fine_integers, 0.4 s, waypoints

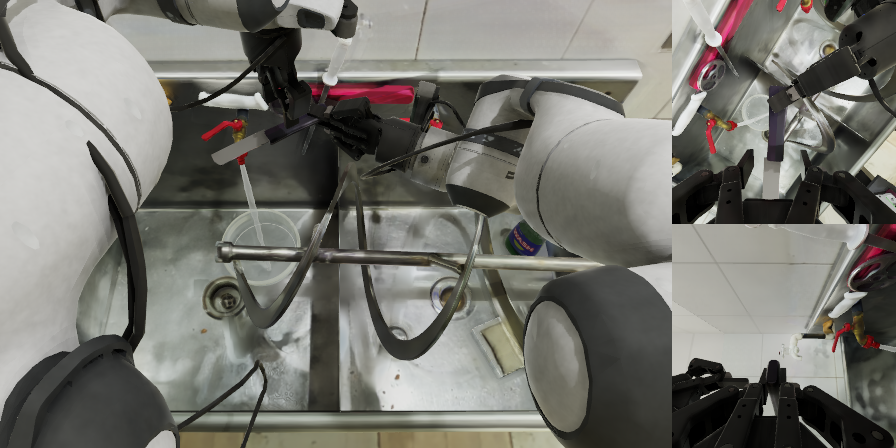R 585 25 656, 43 90 0, 0 0 -100, 15. L 552 77 711, 0 0 -100, -84 -55 0, 55. Camera 73 3 1250, 47 -1 -88, -1 -100 0
58539,2538,65553,-15424,3467,-3489,1455,55244,7694,71062,-27634,14889,5,5476

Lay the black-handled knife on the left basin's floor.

58562,2537,65524,-15421,3461,-3485,0,55548,8086,65418,-27240,15617,11,5545
